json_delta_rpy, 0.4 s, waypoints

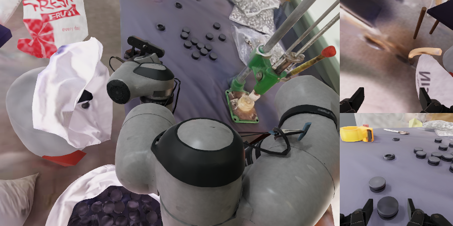R 545 -481 12, 52 -74 -43, -81 -58 2, 60. L 349 534 395, 47 0 -89, -1 -100 0, 89. Camera 84 5 690, 26 -50 -82, -56 -77 29

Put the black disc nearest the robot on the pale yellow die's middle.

{"right": {"position": {"x": 0.5, "y": 3.2, "z": 1.9}, "rotation": {"roll": 0.1, "pitch": -0.5, "yaw": 0.1}}}
